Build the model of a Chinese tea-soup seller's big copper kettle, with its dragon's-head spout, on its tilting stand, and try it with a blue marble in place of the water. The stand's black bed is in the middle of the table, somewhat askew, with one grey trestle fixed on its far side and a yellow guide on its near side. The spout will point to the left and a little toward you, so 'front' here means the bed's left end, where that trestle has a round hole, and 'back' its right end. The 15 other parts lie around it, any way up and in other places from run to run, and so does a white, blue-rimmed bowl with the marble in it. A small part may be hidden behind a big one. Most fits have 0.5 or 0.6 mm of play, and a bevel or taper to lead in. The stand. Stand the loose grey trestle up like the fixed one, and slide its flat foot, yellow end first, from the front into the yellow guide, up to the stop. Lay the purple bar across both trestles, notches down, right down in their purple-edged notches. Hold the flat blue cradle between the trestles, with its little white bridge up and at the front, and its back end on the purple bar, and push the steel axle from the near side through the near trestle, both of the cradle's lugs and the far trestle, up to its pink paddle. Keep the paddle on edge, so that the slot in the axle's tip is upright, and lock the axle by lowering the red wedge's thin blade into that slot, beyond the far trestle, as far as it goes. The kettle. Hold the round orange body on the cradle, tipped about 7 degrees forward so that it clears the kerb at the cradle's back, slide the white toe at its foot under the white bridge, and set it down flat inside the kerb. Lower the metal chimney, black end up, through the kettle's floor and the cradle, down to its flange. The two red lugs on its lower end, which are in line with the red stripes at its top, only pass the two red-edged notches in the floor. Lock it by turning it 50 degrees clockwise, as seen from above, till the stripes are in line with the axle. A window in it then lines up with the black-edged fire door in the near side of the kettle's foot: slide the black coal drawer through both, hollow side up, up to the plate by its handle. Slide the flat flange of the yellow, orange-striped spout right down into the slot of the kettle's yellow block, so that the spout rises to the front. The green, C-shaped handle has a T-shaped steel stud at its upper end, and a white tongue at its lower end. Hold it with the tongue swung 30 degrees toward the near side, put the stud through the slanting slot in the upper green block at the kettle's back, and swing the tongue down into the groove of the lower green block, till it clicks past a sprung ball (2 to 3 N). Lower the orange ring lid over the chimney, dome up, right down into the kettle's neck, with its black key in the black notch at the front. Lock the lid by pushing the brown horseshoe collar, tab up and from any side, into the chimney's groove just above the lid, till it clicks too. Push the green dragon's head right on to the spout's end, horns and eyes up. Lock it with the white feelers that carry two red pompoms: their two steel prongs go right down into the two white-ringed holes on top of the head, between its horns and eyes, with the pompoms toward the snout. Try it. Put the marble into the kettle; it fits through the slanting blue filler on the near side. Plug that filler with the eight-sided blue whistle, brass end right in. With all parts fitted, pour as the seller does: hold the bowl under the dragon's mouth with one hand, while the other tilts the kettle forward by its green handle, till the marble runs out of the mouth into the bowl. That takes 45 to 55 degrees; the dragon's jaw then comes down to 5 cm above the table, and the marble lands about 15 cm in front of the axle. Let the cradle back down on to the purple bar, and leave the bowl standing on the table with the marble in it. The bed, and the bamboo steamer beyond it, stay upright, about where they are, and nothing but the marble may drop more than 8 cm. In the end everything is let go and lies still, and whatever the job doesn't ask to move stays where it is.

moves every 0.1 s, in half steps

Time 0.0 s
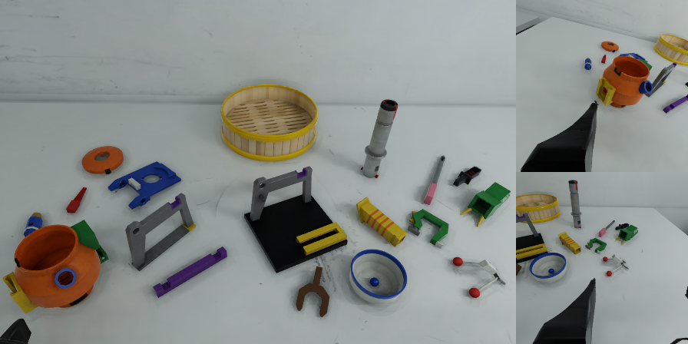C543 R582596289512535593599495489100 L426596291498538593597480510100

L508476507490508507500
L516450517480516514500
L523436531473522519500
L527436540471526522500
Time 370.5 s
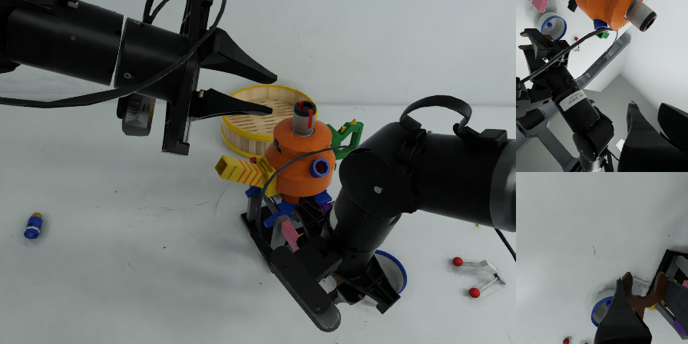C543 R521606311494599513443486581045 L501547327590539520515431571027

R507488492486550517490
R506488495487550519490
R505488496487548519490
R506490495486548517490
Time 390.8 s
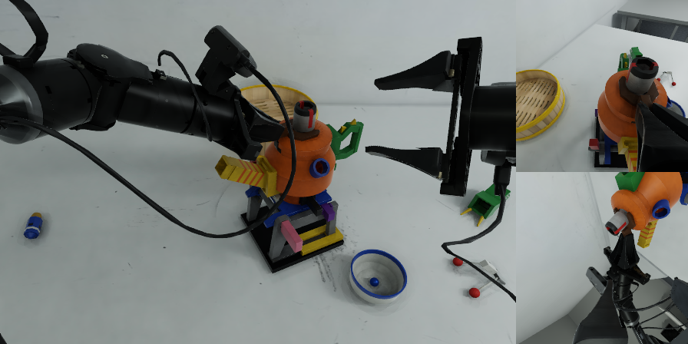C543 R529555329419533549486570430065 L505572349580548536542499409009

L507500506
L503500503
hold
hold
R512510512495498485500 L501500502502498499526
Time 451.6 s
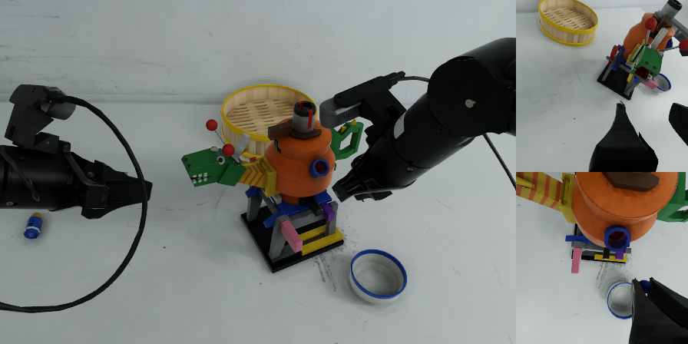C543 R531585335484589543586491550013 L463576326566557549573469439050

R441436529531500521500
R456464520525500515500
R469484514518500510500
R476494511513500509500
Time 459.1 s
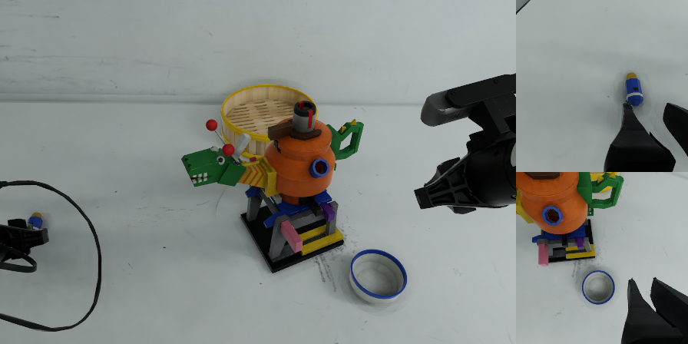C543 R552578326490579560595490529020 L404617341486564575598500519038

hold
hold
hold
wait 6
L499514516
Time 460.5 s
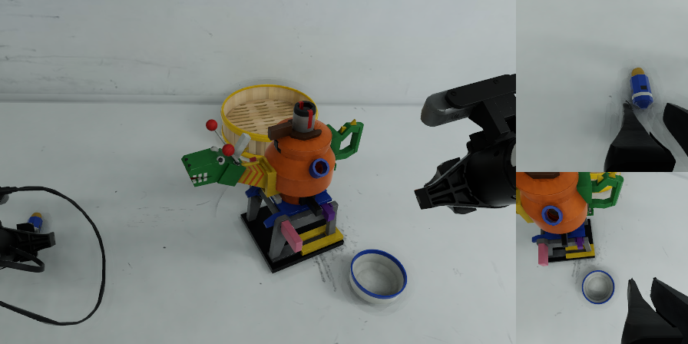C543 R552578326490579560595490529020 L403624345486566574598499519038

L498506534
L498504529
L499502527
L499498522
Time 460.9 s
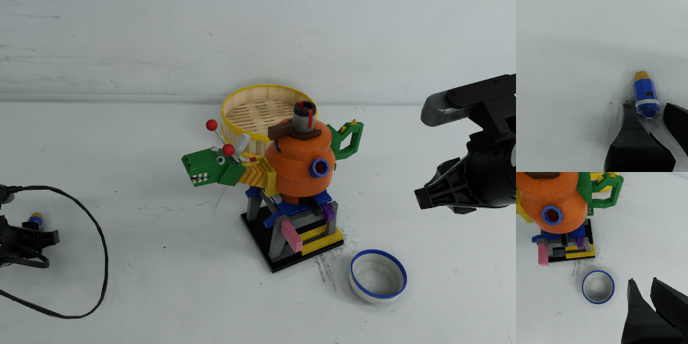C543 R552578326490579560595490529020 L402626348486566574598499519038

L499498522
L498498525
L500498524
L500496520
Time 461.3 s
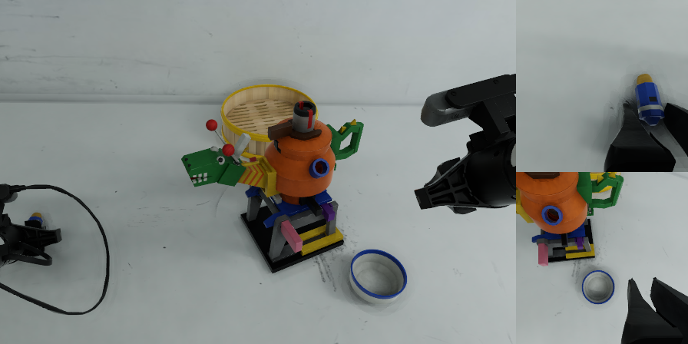C543 R552578326490579560595490529020 L402628349486566574598499519038

L500494515
L500490513
L501490513
L501490513
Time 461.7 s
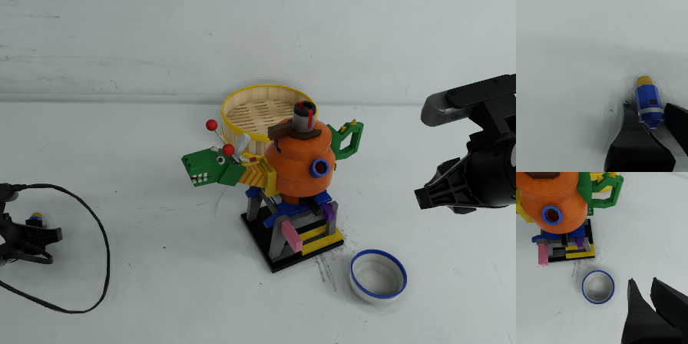C543 R552578326490579560595490529020 L402627350486566574598499519038

L500492509
L500496504
hold
hold
hold
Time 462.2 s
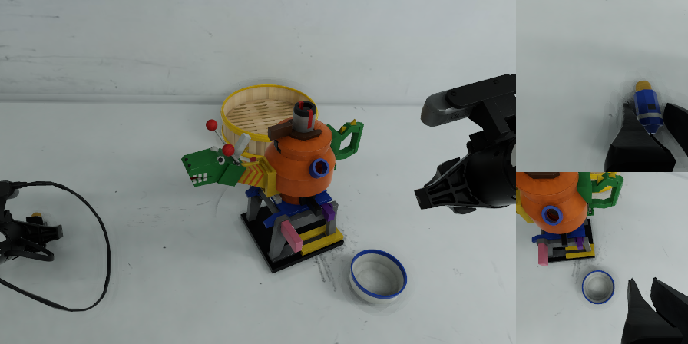C543 R552578326490579560595490529020 L402627351486565575598499519038

L501500502500500500472
L501500502500500500472
L500500500500500500486
L500500500500500500490
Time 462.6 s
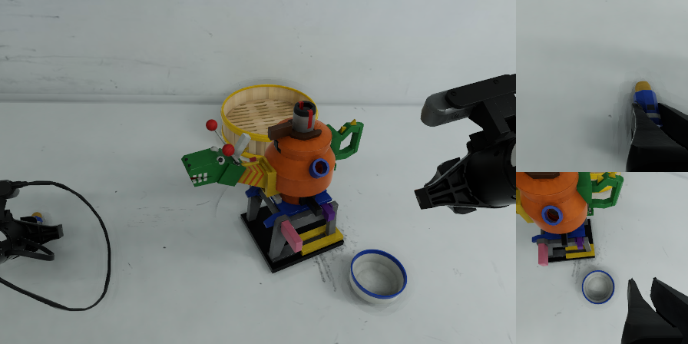C543 R552578326490579560595490529020 L402627351486565575598500519020

L500500500500500500490
L500500500500500500490
L498478496
L499454494
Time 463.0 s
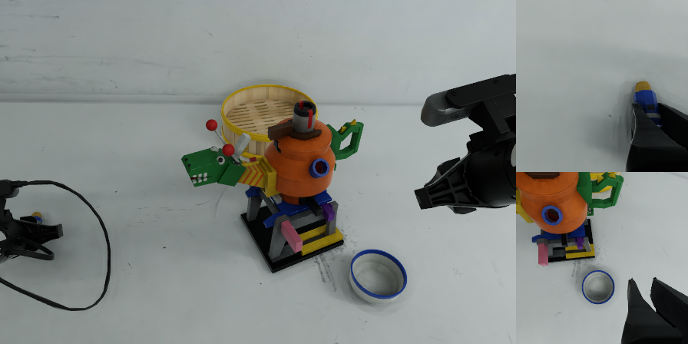C543 R552578326490579560595490529020 L402626351486565575598500519020

L499436489
L499430489
L498452492
L498476495
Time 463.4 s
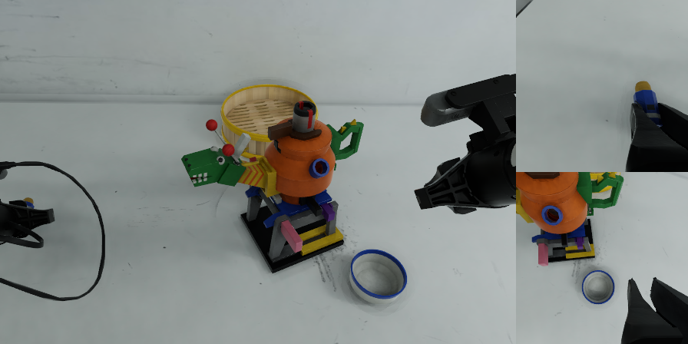C543 R552578326490579560595490529020 L403616350486564575598499519020

L498490495
L497494497
L497492497
L497492497
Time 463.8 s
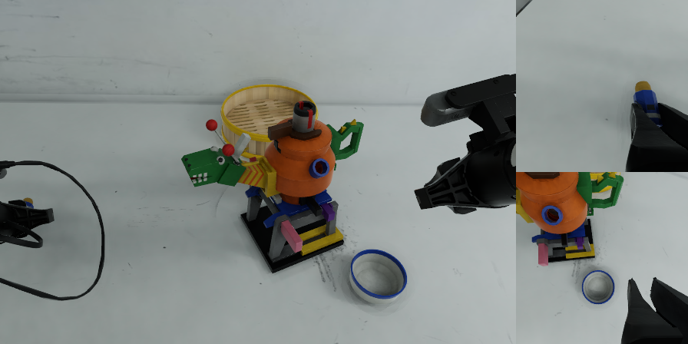C543 R552578326490579560595490529020 L403616350486565575598499519020

L497494499
L497496499
hold
hold
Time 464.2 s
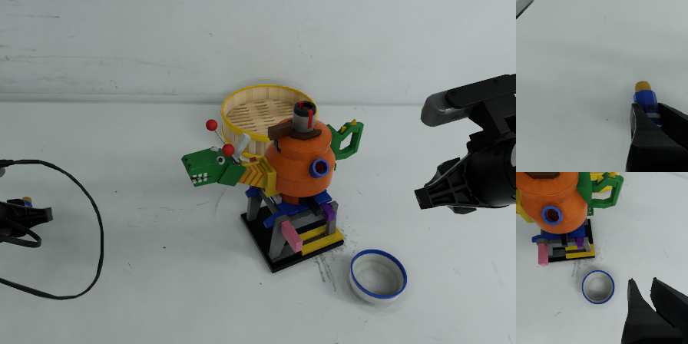C543 R552578326490579560595490529020 L403615350486565575598499519020

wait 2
R503506497494498505500 L519480513501498493490
R504514494488496508500 L538460525505496487490
R502518490483494512500 L553446533504496480490
R499514494485496511500 L545460526504498485490
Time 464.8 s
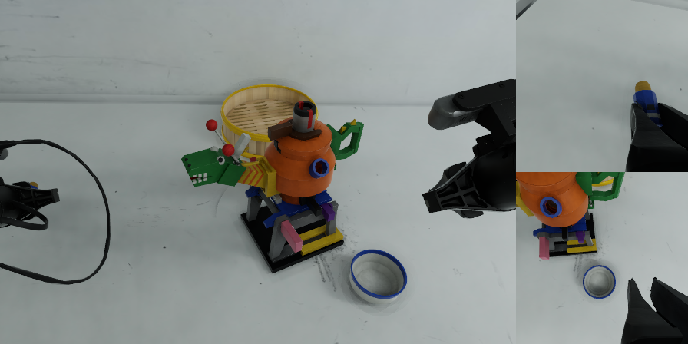C543 R554580325487582555595494532020 L407609354488564576597492521020

R498516496486496513500 L545462526503496483490
R497518499487496515500 L552458527501496484490
R496520500489494518500 L560450534503494479490
R495516502491496515500 L547462525502496481490
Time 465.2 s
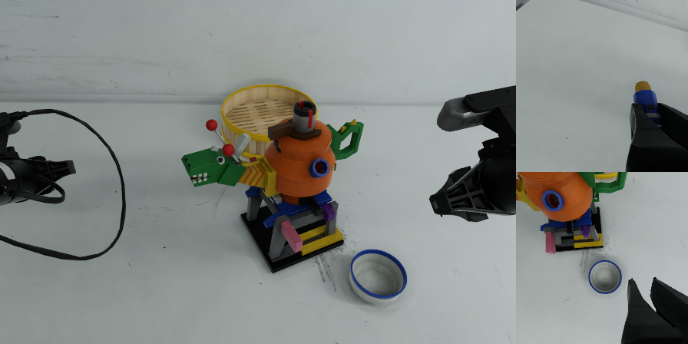C543 R554582324479584550594503534020 L415602359492563577596484523020

R496518502492496517500 L548464522502494479490
R499522503491498519500 L556458521501494478490
R499526503490498522500 L566450525500494476490
R496522502492498517500 L550462517501496482490
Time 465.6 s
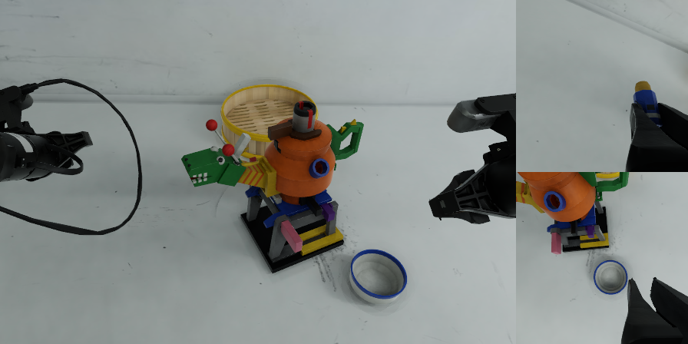C543 R554584324471583548593512535020 L423594363496563578593474526020

R500522504497498517500 L552464513500496480490
R502522508498500519500 L559460513499494478490
R503524512499502522500 L571450516500494476490
R502518510499502518500 L553462511500496480490
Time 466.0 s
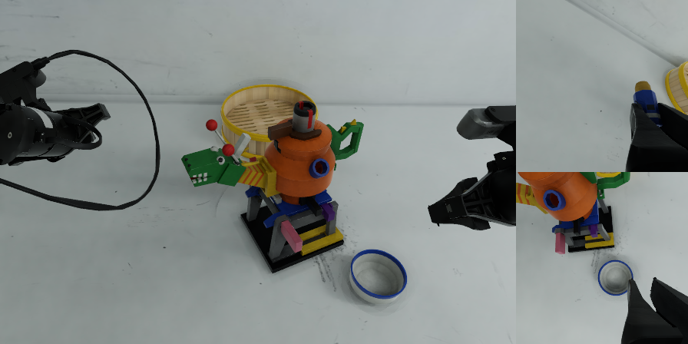C543 R555587324463580546591521536020 L432587366501563578588463529020

R505516515503504516500 L553464506501498482490
R511518519505506515500 L561460503498498481490
R514520522506508517500 L575452505497496475490
R511516519506506513500 L556464503498496481490
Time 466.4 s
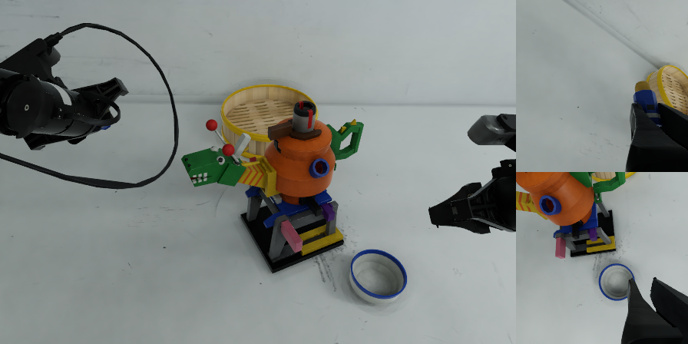C543 R556589325458577548589527535020 L439581367505563578584456530020

R513516518508508512500 L558466498498496481490
R518518520508508514500 L564464495496496477490
R522522523509510516500 L576456494495498476490
R518516520507508510500 L557466494496500482490
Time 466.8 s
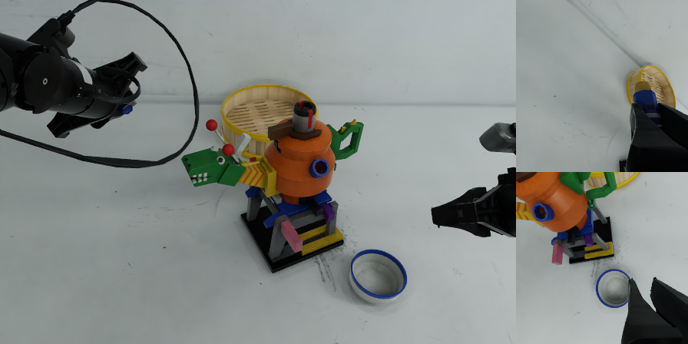C543 R558592328454571553588532534020 L450574367510562577577446534020

R511510515502506505500 L559468490494498483490
R507506510502506504500 L567468487493498479490
R504506509 L578460484491498476490
R503506507 L558476487494500481490
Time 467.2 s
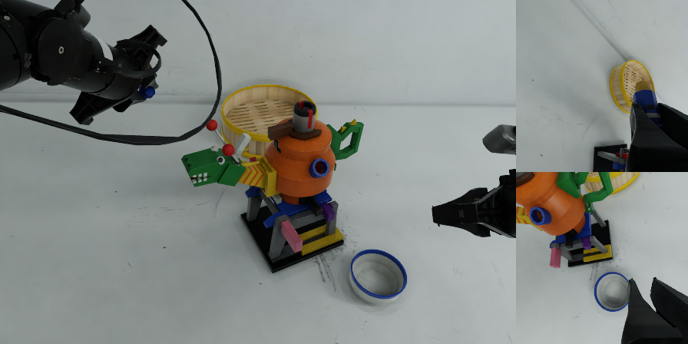C543 R559592329453569555588533534020 L460566366516562576570438536020

R505504506 L561480483492500482490
R504504505 L568480480488498479490
R503504503 L581472474487498475490
L562484481488500483490
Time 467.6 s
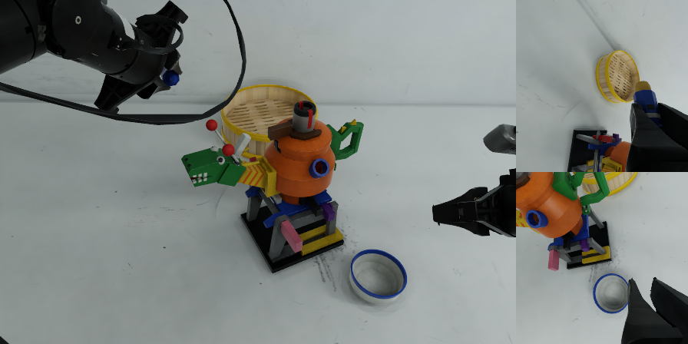C543 R559592329454569555589533532020 L470560363521563575562432539020

L562488476486500484490
L568488471485500481490
L581484465483500477490
L563492474485500482490
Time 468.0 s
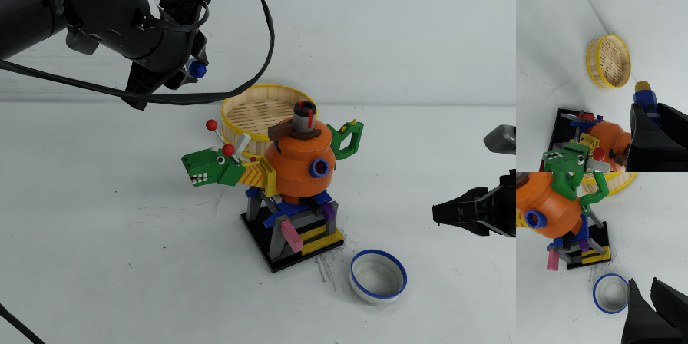C543 R560592329454569555589534532020 L480556359527565571554429544020

L561494470484502485490
L567494465482502484490
L579490457478502481490
L562498467483502486490
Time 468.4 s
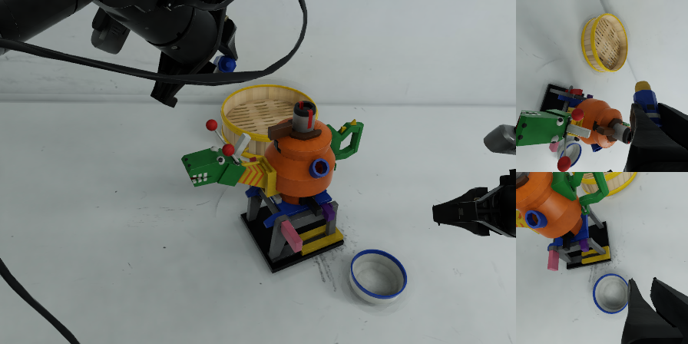C543 R560592329454569555589534532020 L489552353533567566547427550020

L562504463481500487490
L569506458479500488490
L580506448475500485490
L559508460480502489490
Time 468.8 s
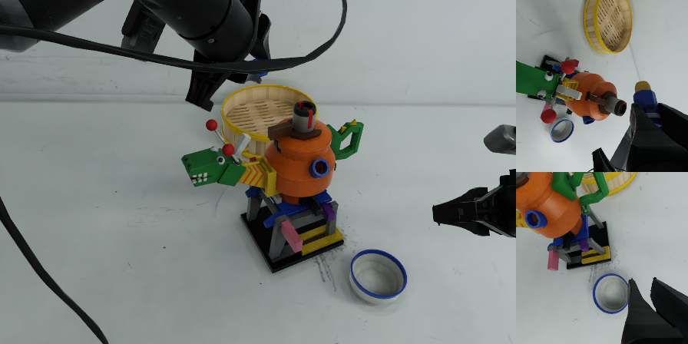C543 R560592329454569555589534532020 L499550347538570560541429557020

L559518460479502492490
L566528457475502494490
L579534446471502494490
L560530457476502496490
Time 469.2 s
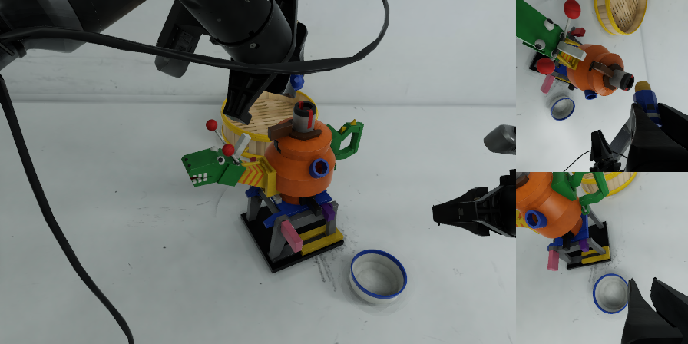C543 R560592329454569555589534532020 L508552341541575552537434565020

L554542464476502500490
L556556468475502503490
L559566466473502504490
L548558469477502504490
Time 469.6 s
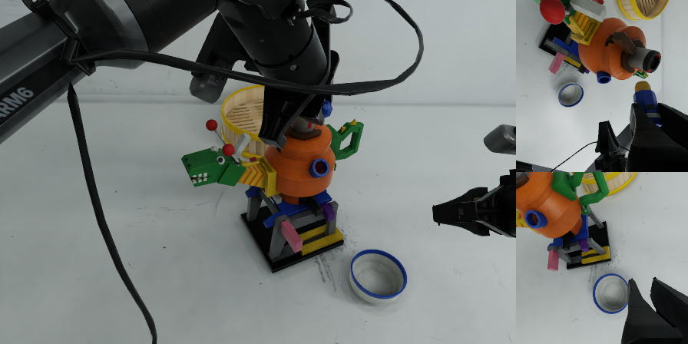C543 R560592329454569555589534532020 L516559337540581543537443573020

L535554480483502506490
L526550486485502507490
L524548489488502508490
L521546488488502508490
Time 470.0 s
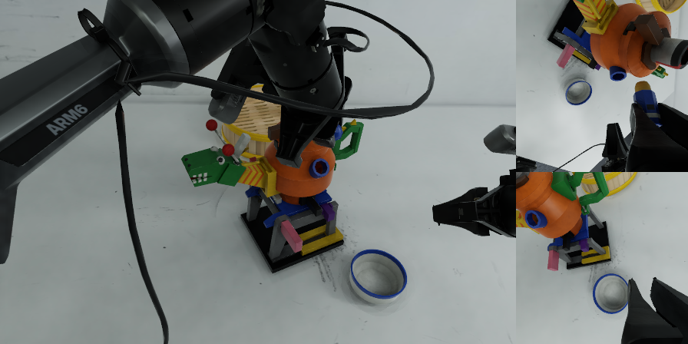C543 R560592329454569555589534532020 L519565335538584539538448576020

L519540489489502505490
L516534491491504504490
L516530491493504503490
L516530491493504503490
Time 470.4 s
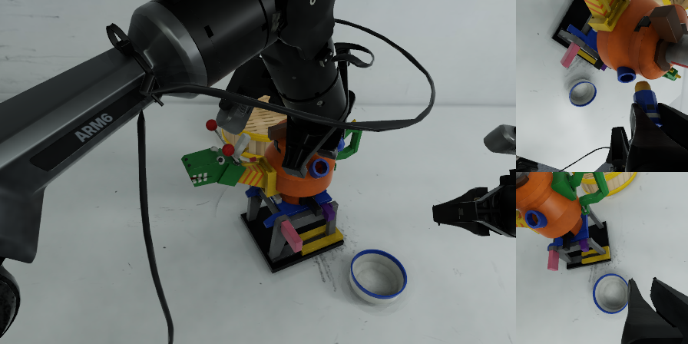C543 R560592329454569555589534532020 L520569335536586536539451578020

L516530491493502503490
L517530488493502503490
L515524489493504503490
L513518490495504502490
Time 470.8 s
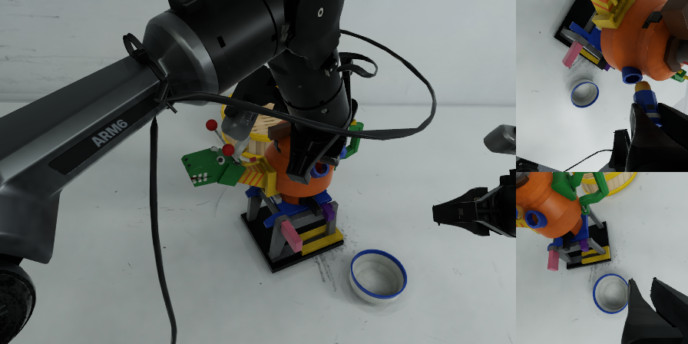C543 R560592329454569555589534532020 L521572335535587535539453579020

L510514489495504502490
L508514490
L508514490
L508514490
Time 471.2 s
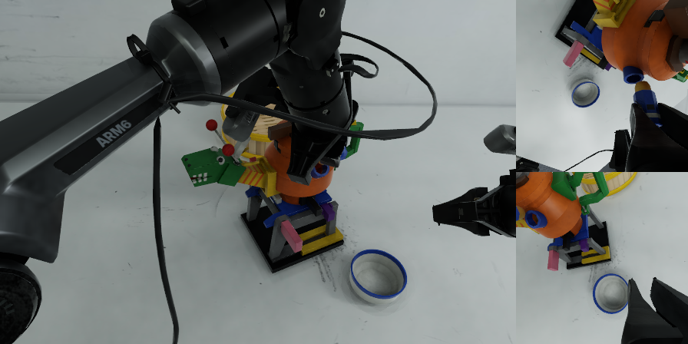C543 R560592329454569555589534532020 L521573335534588534539454580020

L507512492
L506506493
L503502497
hold
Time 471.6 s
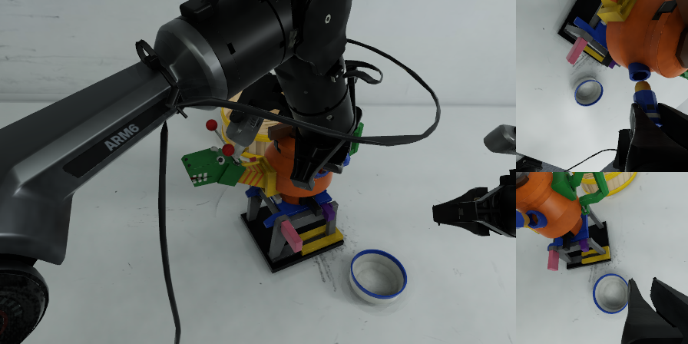C543 R560592329454569555589534532020 L522574334534588532541456580021

hold
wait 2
L497504503501502497490
L495508509501504497490
L494512511500504496490
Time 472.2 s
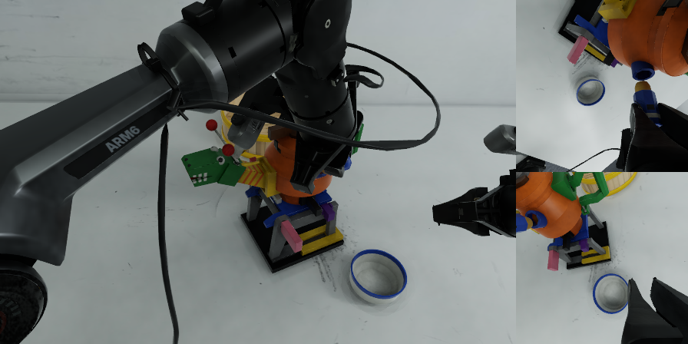C543 R560592329454569555589534532020 L523575333535589530543456579021

L494504511
L493498510
L494494507
L494492507
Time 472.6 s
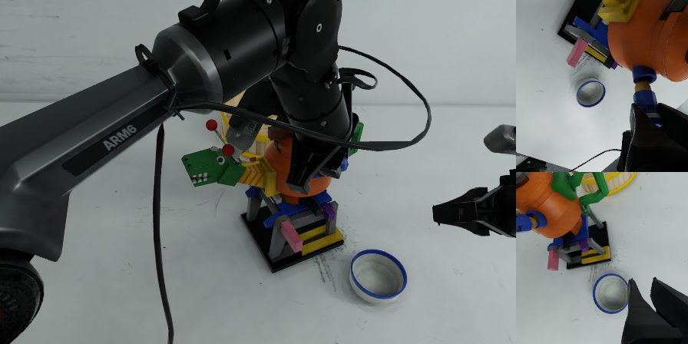C543 R560592329454569555589534532020 L522576334536588530543456579021

L494492507
L495494504
L497494503
L497498503
hold
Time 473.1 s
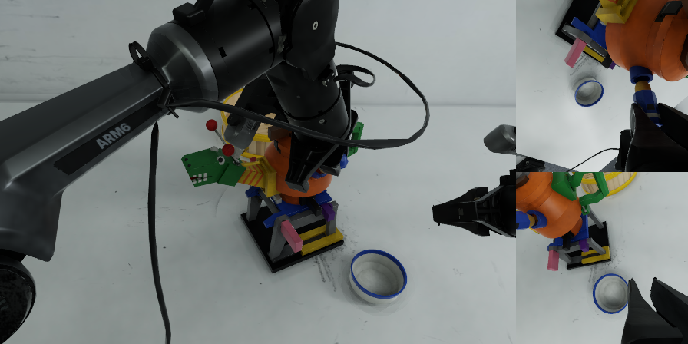C543 R560592329454569555589534532020 L522575335537588531542455579021

hold
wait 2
L499500503
L495502504
L496506506
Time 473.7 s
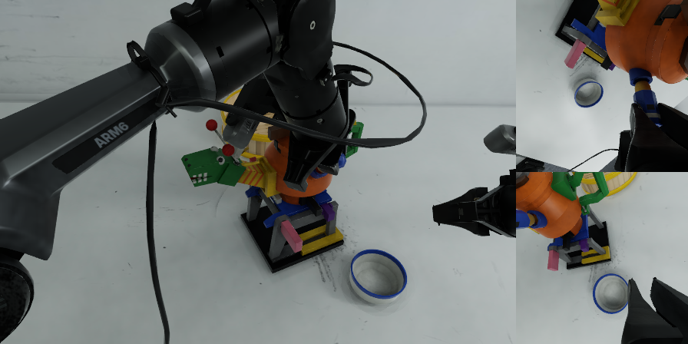C543 R560592329454569555589534532020 L522575335537588531542455579021

L496508506
L499508507
L499508507
L499508507
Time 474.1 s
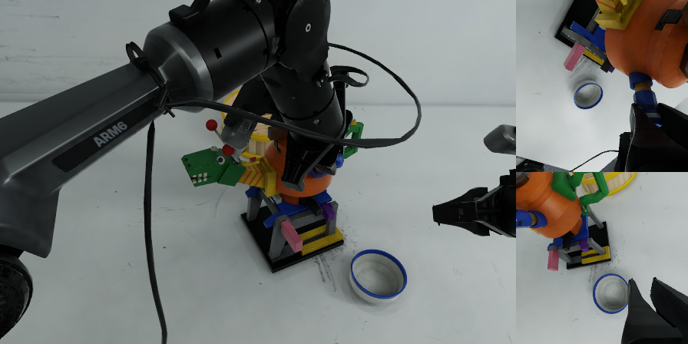C543 R560592329454569555589534532020 L521576336537588531542455579021

L497512508
L497512508
L495510509
L497510508
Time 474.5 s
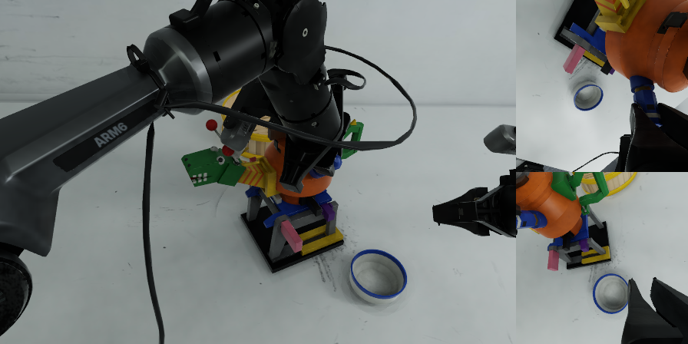C543 R560592329454569555589534532020 L521577337537588531542455579021

L497510508
L497508508
L496506506
L498506505
L498506505
L498506505
L498504505
L498504505
